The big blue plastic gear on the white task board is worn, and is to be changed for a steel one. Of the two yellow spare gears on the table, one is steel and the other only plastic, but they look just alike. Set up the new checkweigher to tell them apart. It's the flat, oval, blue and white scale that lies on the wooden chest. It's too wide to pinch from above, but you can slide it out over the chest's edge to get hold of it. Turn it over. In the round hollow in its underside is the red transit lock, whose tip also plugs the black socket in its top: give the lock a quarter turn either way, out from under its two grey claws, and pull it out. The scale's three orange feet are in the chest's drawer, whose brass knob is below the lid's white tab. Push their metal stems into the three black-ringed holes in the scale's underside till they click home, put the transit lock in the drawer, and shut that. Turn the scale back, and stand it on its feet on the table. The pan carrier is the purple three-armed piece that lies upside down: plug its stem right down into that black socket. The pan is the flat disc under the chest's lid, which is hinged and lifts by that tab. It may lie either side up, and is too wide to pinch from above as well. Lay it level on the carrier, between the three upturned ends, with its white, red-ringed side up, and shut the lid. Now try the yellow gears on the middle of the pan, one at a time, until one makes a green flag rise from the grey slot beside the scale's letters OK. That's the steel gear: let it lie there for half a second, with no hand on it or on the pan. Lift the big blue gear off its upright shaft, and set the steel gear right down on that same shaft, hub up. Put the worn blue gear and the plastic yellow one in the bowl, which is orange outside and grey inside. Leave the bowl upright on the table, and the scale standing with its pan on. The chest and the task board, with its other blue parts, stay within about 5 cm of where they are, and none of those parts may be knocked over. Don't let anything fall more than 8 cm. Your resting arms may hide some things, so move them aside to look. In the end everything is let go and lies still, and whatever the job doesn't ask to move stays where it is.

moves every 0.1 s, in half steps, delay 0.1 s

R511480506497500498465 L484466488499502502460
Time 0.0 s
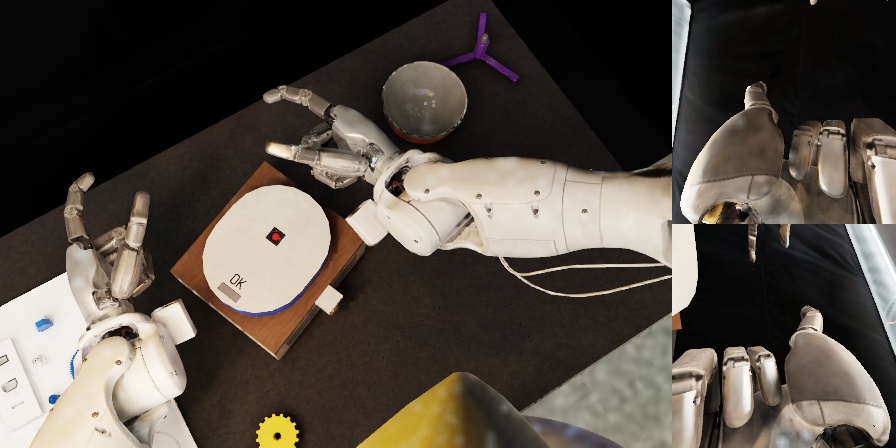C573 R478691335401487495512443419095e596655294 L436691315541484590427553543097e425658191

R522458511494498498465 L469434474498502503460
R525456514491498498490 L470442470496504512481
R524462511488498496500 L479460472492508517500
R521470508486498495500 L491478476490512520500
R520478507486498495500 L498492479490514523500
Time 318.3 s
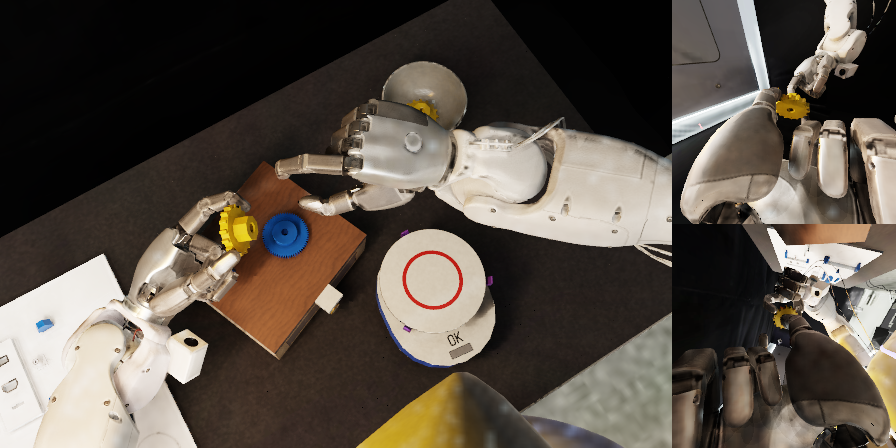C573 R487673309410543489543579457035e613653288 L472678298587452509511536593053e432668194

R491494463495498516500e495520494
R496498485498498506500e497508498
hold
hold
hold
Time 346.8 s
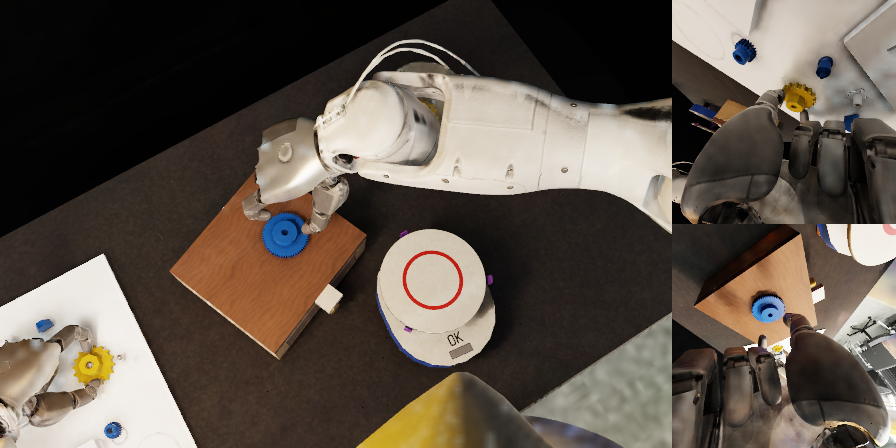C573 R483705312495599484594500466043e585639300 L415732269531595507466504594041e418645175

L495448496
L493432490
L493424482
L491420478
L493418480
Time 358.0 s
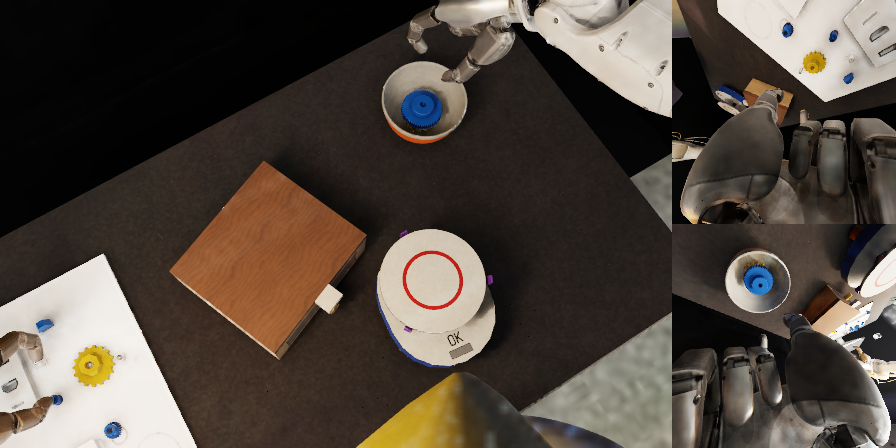C573 R532699365477596484557500418041e608637295 L413698261531595507466504594043e417632158

hold
hold
hold
hold
hold
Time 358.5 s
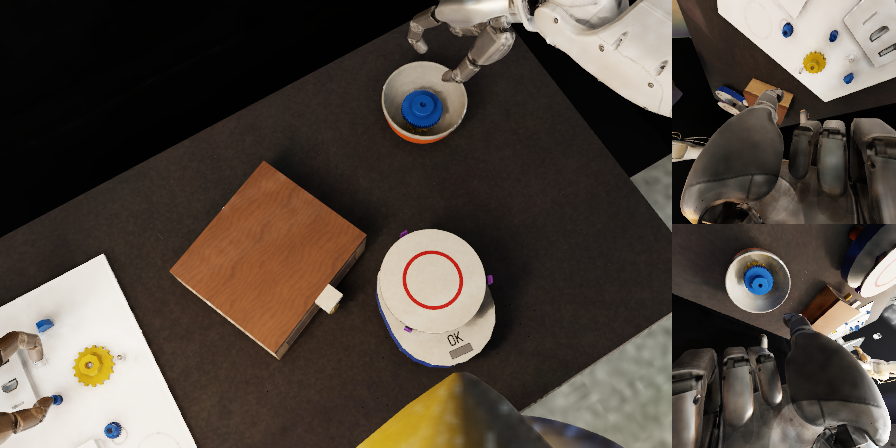C573 R532699365477596484557500418041e608637295 L413698261531595507466504594043e417632158

done
